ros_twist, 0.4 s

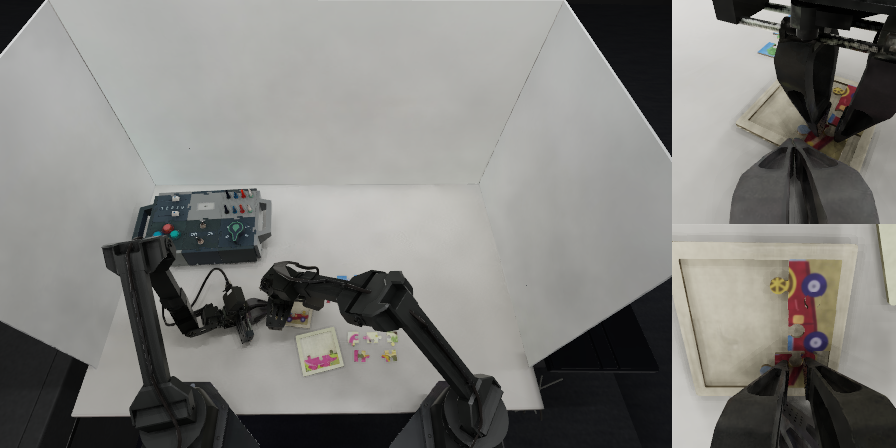R 281 119 16, -1 1 -100, -99 11 1, 9. L 299 150 13, 37 -85 -37, -92 -39 -1, 0. Camera -109 -4 1018, 56 -2 -83, -2 -100 2

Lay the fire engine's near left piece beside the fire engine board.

right_twist: {linear: {x: 0.009, y: -0.003, z: 0.032}, angular: {x: 0.00, y: 0.00, z: 0.00}}
right_gripper: {position: 0.007}
left_twist: {linear: {x: 0.000, y: 0.001, z: 0.000}, angular: {x: 0.00, y: 0.01, z: 0.00}}
left_gripper: {position: 0.000}
